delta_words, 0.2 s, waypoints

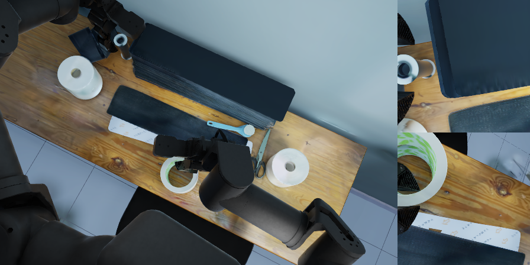R -51 1053 131, -37 93 4, 10 0 99, 19. L -228 1020 480, 7 100 -4, -59 1 -80, 62. Camera 1133, 0 98 19, 100 0 0

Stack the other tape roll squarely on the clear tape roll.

R left 1 down 3 tipaway 0 open 23 L down 13 near 1 tipaway 0 open 1
